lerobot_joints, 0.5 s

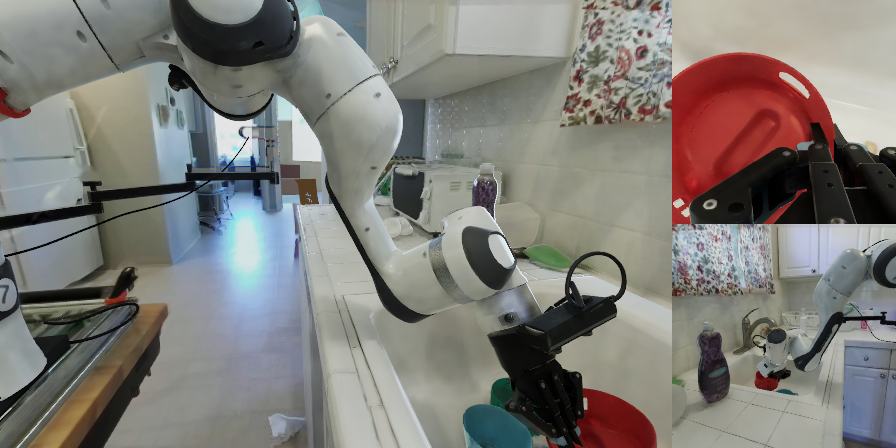R joints 11 67 -20 -81 -39 154 -63, 730 -128 98, 22 -55 -81, -96 -24 -10, 7. Camera 364 -405 498, 18 95 -25, 98 -19 -1
{"j1.pos": 11.2, "j2.pos": 67.3, "j3.pos": -19.6, "j4.pos": -80.6, "j5.pos": -39.3, "j6.pos": 153.8, "j7.pos": -62.6, "grip.pos": 8}

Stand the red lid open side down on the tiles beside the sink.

{"j1.pos": 10.5, "j2.pos": 51.4, "j3.pos": -18.0, "j4.pos": -90.0, "j5.pos": -31.6, "j6.pos": 157.3, "j7.pos": -51.9, "grip.pos": 0}
